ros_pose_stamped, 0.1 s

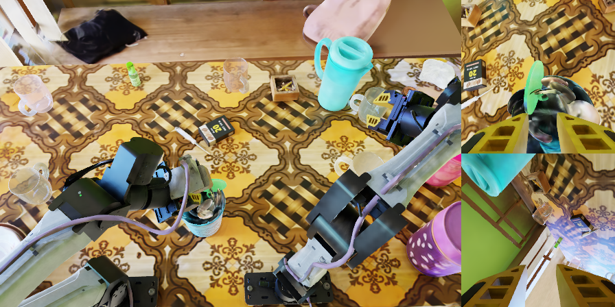R 290 -371 304, 70 37 -61, -71 39 -58, 25. L 171 4 207, 34 -62 -71, -93 -32 -17, 24. Camera -121 -70 878, 49 -1 -87, -3 -100 -1
right_pose: {position: {x: 0.2898, y: -0.3712, z: 0.3036}, orientation: {x: -0.546, y: 0.711, z: -0.074, w: 0.436}}
right_gripper: {position: 0.0249}
left_pose: {position: {x: 0.1706, y: 0.0036, z: 0.2073}, orientation: {x: 0.732, y: -0.565, z: 0.348, w: 0.151}}
left_gripper: {position: 0.0237}

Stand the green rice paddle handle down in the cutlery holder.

right_pose: {position: {x: 0.2899, y: -0.3710, z: 0.3038}, orientation: {x: -0.546, y: 0.711, z: -0.074, w: 0.437}}
right_gripper: {position: 0.0261}
left_pose: {position: {x: 0.1588, y: 0.0237, z: 0.2505}, orientation: {x: 0.730, y: -0.568, z: 0.350, w: 0.148}}
left_gripper: {position: 0.0251}
